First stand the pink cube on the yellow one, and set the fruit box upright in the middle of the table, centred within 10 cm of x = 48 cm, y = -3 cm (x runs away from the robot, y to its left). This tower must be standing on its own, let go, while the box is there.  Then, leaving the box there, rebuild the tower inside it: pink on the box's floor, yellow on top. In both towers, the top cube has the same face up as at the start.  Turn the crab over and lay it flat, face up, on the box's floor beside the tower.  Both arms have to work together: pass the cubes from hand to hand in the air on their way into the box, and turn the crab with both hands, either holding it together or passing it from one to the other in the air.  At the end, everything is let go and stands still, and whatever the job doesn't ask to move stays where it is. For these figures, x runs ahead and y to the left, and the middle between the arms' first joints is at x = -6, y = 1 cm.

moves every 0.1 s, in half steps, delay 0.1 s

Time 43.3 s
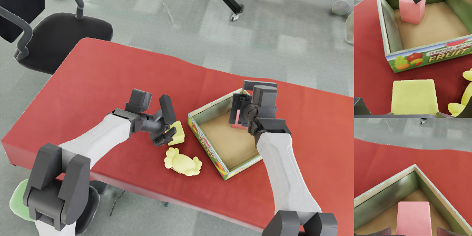C560 R560673352509566575599501488075 L496688342574564518523500403049

R464412461520462498500 L514408498518506492490
R454424456520452498500 L518404490518508492490
R448430449522446495500 L521408481517512493490
R444430451523442495500 L521416474513514496490
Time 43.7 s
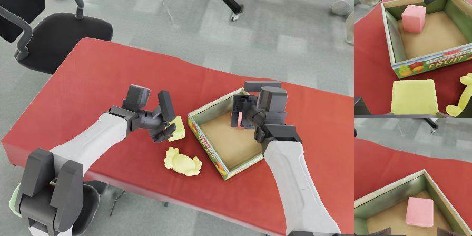C560 R557665345497562578600501503075 L497680343576562521523505403049

R442428449526440496500 L528426464510520497490
R440426450526438496500 L534430456508522498490
R441428447526438496500 L537430451507526496490
R440430444526436496500 L539422450507528496490
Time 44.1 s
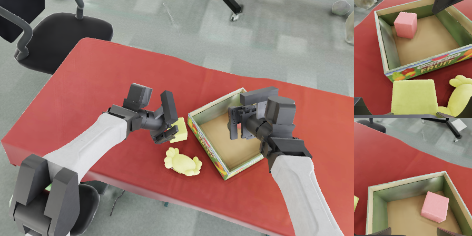C560 R550660336477558578596500528075 L499676338576563517517506402049

R439436440523436495500 L542420447507532496490
R438440436522436495500 L543422442506532494490
R438444432520438496500 L543428436505534494490
R438452423516438497500 L539434431501534496490
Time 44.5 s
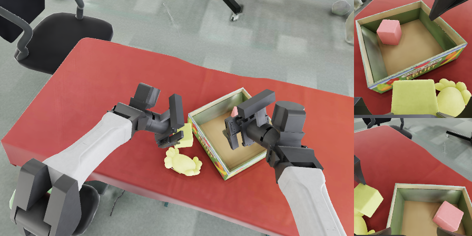C560 R543653329456552574584495553075 L504672331577564507505505400049

R438458417513438496500 L539434433501534496490
R439460414513438496500 L540436435501534496490
R439464413513436496500 L536442436501532496490
R441464414512438498500 L534448441501528496490
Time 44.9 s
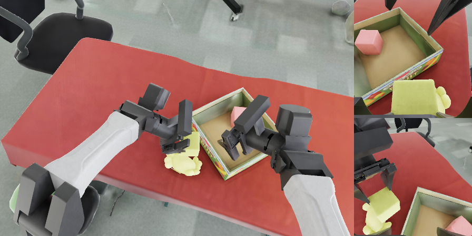C560 R535647321439549562567490574075 L509668322576565495491502400049

R452470429510452499500 L524456457501522496490
R453470439508458499500 L521458462501520496490
R456466447511462501500 L521458466501518496490
R458462455513464500500 L521462468502518493490
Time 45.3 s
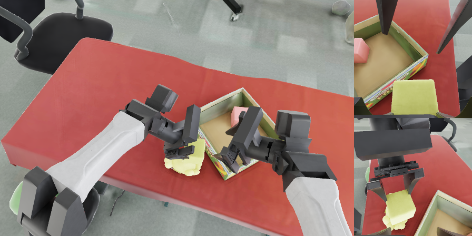C560 R531648312427549548550489586075 L511666316574566487483500402049

R461472462509468501500 L522468470500516494490
R462480468507474502500 L519472475500514494490
R465490475503478503500 L517470482502512493490
R470500478501480504500 L519470486502512493490
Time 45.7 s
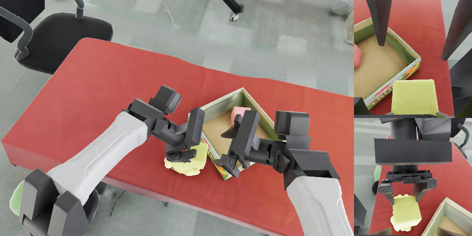C560 R527646308422549540539487591075 L513664313573567483478499402049

R474504485501484504500 L519474486502512493490
R476506491499488503500 L520474483502512493490
R477508493499490503500 L520478483500512494490
R479504494499490503500 L518480484500510494490
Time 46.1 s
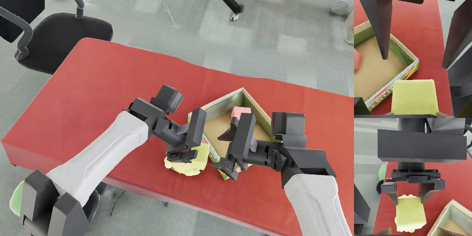C560 R526647307421549536535489593075 L513663312572567481476499403049

R482498495501492504500 L517480488500508494490
R486492496503494503500 L514482491502506493490
R486490494505494503500 L515482493502506493490
R486490494505494503500 L515482493502506493490
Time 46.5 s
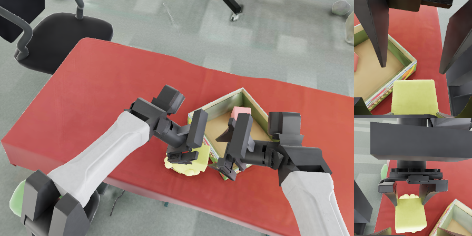C560 R525649307420550534534490593075 L514663311572567480474498403049

R484490495505494503500 L515482493502506493490
R486490494503494503500 L515482493502506493490
R486490494505494503500 L515482493502506493490
R486490494505494503500 L513482496502506493490
R486490494505494503500 L510484499502504493490
R486490494505494503500 L504488501
R486490494505494503500 L502494499
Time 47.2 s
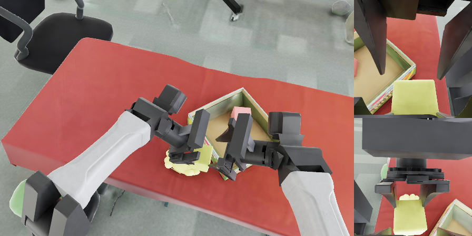C560 R525649307420550534534490593075 L515661310573565479472500404049

R486490496503494503500 L500496500
R491490497503496503500 L501496502
R495492497 L501496502
R497494499 L501496502
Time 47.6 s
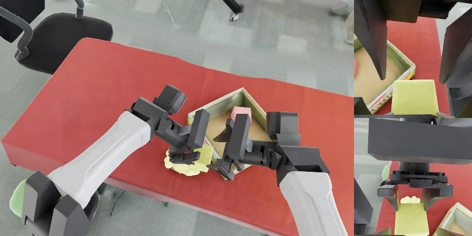C560 R523648307419548533532490594075 L516661310573565479472500404049

R499494498 L501496502
R499494498 L501496502
R499494498 L501496502
R499494498 L501496502
R499494498 L499496503
R499494498
R499496498
R499496498
R500496500
R500496500
R498502501
R498510501498500501500
R494526500494498500500
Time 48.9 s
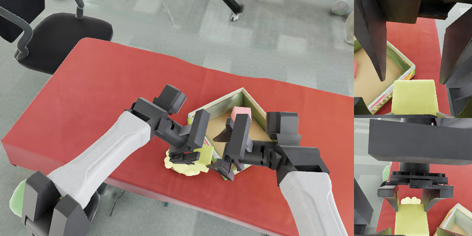C560 R523648307419548533532490594075 L516661310573564478472500404049

R490542501487498500500
R488560502484496501500
R489576504479496500500
R493572504481498500500
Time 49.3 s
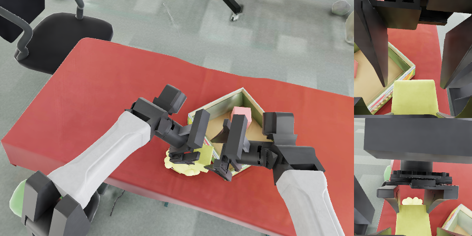C560 R522651307418548530531492595075 L516661310573564478472500404049

R494558502484498501500
R496538499489500499500
R497528499492500501500
R497526499492500501460
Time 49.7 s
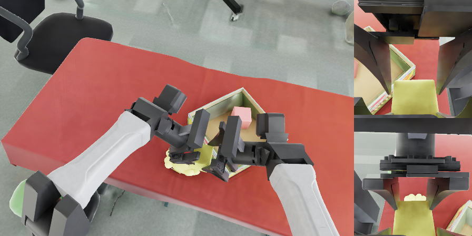C560 R521657307418550527530497595075 L516661310573564478472500404049

R500526500494500500460
R500526500494500500460
R500526500494500500460
R500526500494500500460
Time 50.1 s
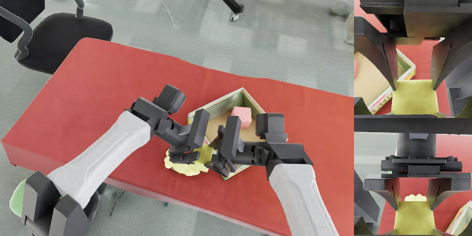C560 R521657307417550527529497596050 L516661310573564478472500404049

R500526500494500500460
R500524500494500500490 L499500498500500500526
R502524499493500498490 L501498497500500500526
R504522499493502498490 L502498499499500498525
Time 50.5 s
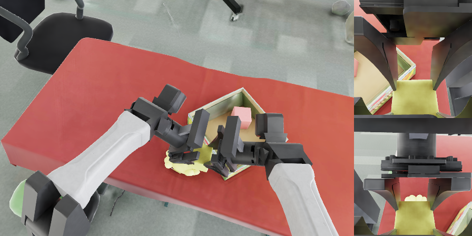C560 R520657307417549526529498596050 L515661310573565479472500404059

R504514499495502497490 L502498499499500498506
R504504499
R504498501
R504498501
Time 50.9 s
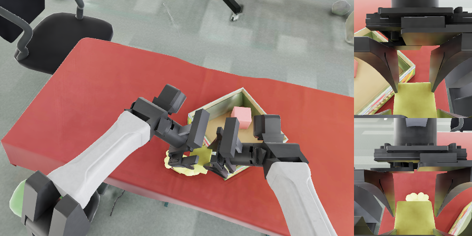C560 R520660307417549525529500596050 L515661310573564478472500404075

R503498501 L497494503
R504498501 L495492504
R504498501 L492488502
R504498501 L489488499
R509492501 L483484499
R515486501499506498490 L475482502499500504500
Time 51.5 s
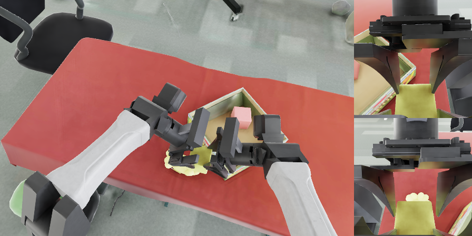C560 R520660307417549525529500596050 L516659310574564478471501404075

R526478510499514498490 L472478505
R536470520502522499490 L470478503501500504500
R549468537504536499490 L469488501502502506500
R559464553506546500490 L470494499502502508500
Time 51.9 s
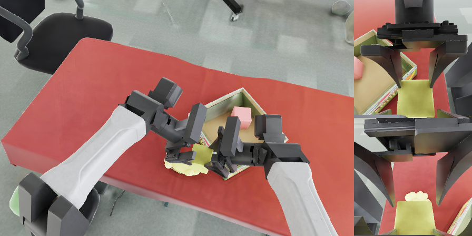C560 R522660308418550527533502594050 L513656311574564479471502404075

R562462562509554501490 L475496500506502511500
R560456571513558502490 L477498501510502512500
R560456577515562501490 L480506504513502515500
R563454579515564501490 L484514503516502516500
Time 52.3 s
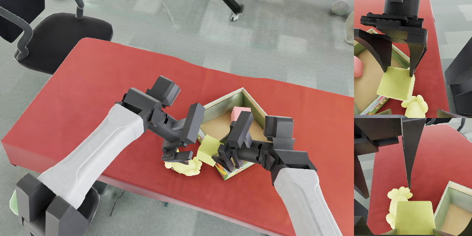C560 R529661314426551545554503584050 L511655312572566479469503405075

R566452582516564503490 L490524501518502517500
R568450581516566503490 L494534500519504519500
R569450579516566503490 L499544498519504519500
R569454577514566504490 L501550502519504519500
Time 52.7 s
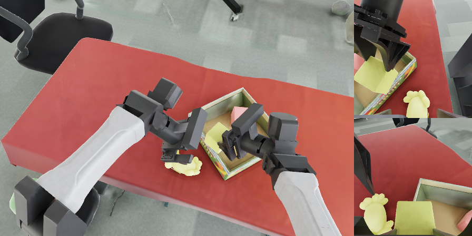C560 R536661325442549565575501566049 L511657312568571482467508406075

R570462574512566505490 L500556506519502519500
R570470574511566507490 L499554509519502519500
R570476576511566507490 L499552511518502517500
R570476581511566507490 L499552511516502518500
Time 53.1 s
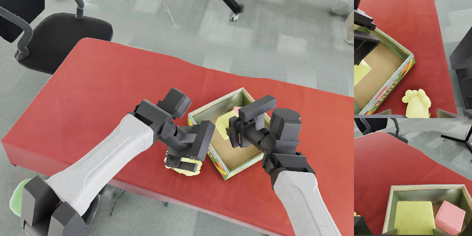C560 R545659334463547580591499542049 L513663311562577485463512408075

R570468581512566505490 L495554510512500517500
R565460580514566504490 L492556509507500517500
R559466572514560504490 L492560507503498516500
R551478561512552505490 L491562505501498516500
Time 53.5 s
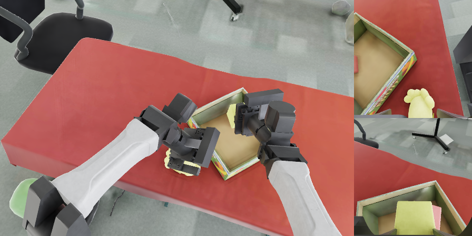C560 R554660344488546588599499513049 L514666311559580489462516409075

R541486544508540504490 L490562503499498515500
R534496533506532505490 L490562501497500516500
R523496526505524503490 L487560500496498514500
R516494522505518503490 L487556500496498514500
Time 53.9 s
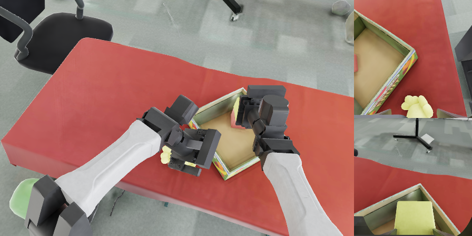C560 R559662349504546589600500496049 L514668312558581490461517409075

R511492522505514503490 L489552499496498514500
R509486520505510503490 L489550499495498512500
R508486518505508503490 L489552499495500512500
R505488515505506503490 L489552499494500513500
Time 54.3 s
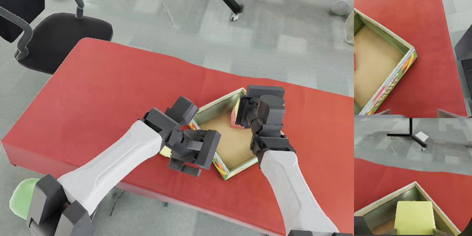C560 R560665351509547588600500491049 L514670312557581490461516409075

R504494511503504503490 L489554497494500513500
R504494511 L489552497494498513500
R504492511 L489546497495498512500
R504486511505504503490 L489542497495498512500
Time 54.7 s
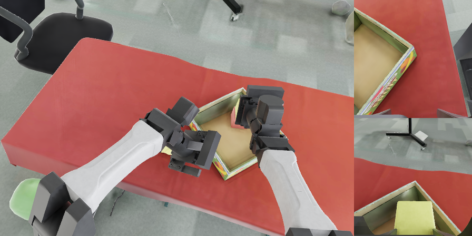C560 R561666351509547588599500490049 L514671312557582489461515409075

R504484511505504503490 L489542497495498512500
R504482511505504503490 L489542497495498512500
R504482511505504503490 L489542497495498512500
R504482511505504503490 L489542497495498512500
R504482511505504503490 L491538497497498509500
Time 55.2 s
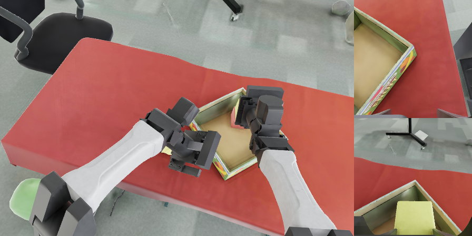C560 R561666351509548588599500490049 L513672312556582489461514409075

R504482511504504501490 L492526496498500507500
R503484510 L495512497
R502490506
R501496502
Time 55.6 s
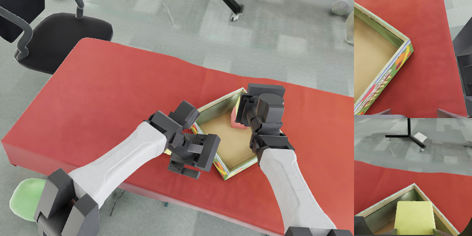C560 R561665352510546588599500489049 L512676312552584488461511409075

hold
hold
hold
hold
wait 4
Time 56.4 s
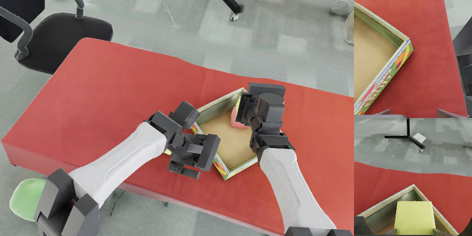C560 R561664353511545588599500488049 L512677312552584488461511409075

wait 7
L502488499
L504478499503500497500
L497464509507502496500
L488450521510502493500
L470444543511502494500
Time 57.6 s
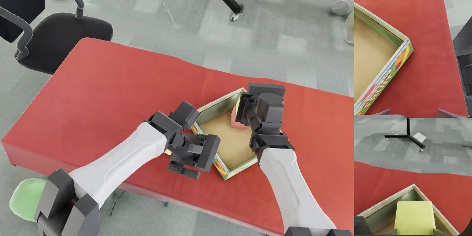C560 R561664352510546588599500488049 L512677312552584488460512409075

L456438560513502494500
L454438565513500494500
L450464562506502498500
L453490544
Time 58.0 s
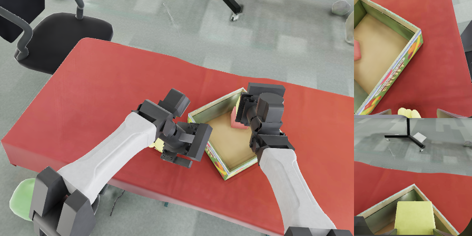C560 R561664352510546588599500488049 L507670321554584494460519410075

L460506538495504504500
L467514523491504505500
L473518515490502503500
L482514510490502503500
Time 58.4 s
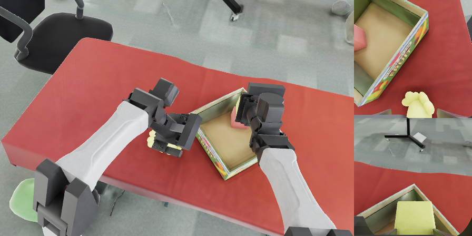C560 R561664352510546588599500488049 L501671328552585494459518411075

L486514509492502501500
L489512512492500501500
L488510510494500500500
L492508507494500500500
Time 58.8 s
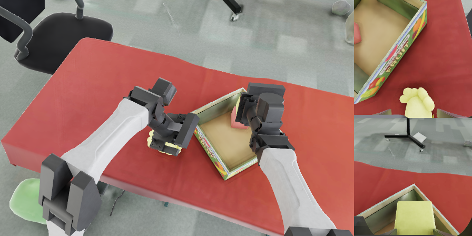C560 R561664352510546588599500488049 L499674329550586491458515410075

L493508504493500498500
L497510505493498498500
L497508505493498498500
L499504504495498497500
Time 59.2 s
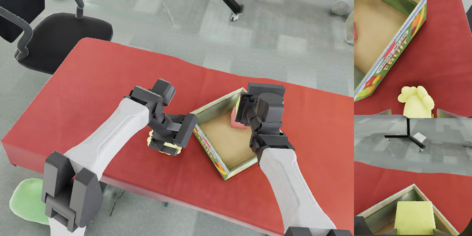C560 R561664352510546588599500488049 L498677329549587489458513410075

L499496504
L499492504
L499492504
L499492504
L499492504
L499492504
L499492504
L499494504
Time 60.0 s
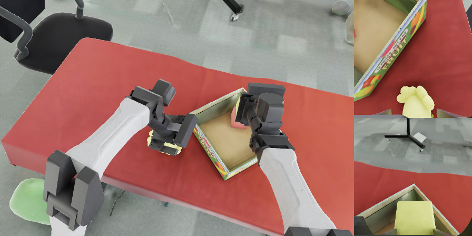C560 R561664352510546588599500488049 L497677330549586489458512410075

hold
hold
L503504495
L503504495
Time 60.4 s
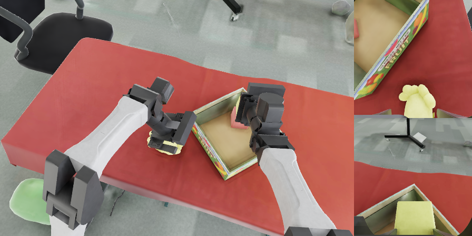C560 R561664352510546588599500488049 L497676330550586489459512410075

L503502497
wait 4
R501502502 L499510498496500501500
R501506502 L496518499494500502500
R501512502 L489536499491498505500
R499518503498500501490 L484550501487496506500
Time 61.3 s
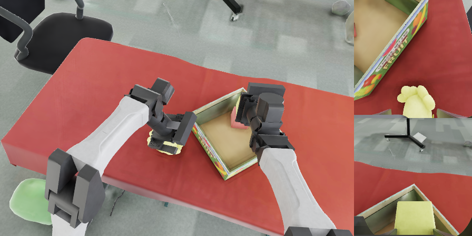C560 R561665353510546588599500488049 L497678330550586487459510410075

R499520503 L478560503486494509500
R499522504496500501490 L474564504486494509500
R499518504 L478550503489494506500
R499512504 L482534504493496504500
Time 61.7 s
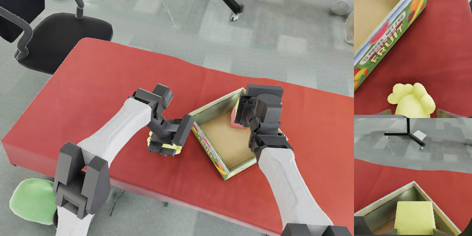C560 R561667353510548587599500488049 L494688330546586481460501408075

R498508501 L490514503
R500506500 L494506502
R500506500
R498506501
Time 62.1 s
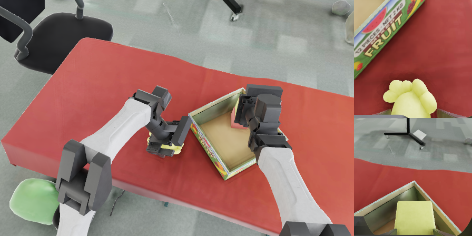C560 R561668353510548587599500488049 L493691330546587479461499408075

R498506501500500500526 L499500503500500500460
R498506501500500500526 L499500503500500500460
R500506500498500501525 L499500503500500500460
R498506501 L498500501500500500460
